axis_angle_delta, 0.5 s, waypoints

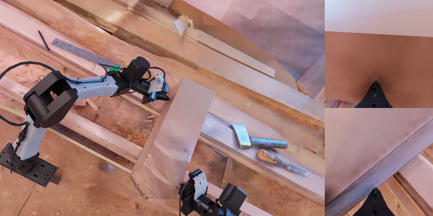R 152 -207 170, 27 70 -66, 75 -58 -31, 0. L 445 -35 160, 22 -92 -32, -98 -21 -5, 0. Camera -1 -4 932, 46 -4 -89, 41 -88 25

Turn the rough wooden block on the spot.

right position: -1.0 3.9 1.0; rotation: 0.16 -0.74 0.66 9.8
left position: -0.3 -4.5 -0.4; rotation: 0.08 0.49 -0.87 5.1
